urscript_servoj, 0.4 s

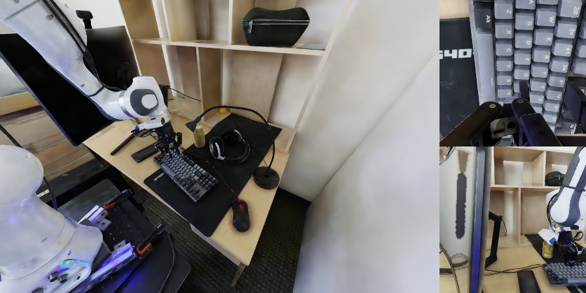R joints 50 15 -36 -144 -9 149 118, 436 58 77, -5 -25 -97, 99 -12 -2, 39. Camera 160 -417 554, 62 44 -65, 58 -81 0
servoj([0.8743, 0.2656, -0.6313, -2.5061, -0.1643, 2.6005, 2.0590])
rq_move(144)

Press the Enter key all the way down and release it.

servoj([0.8634, 0.1555, -0.7737, -2.6833, -0.3600, 2.7161, 2.0795])
rq_move(75)
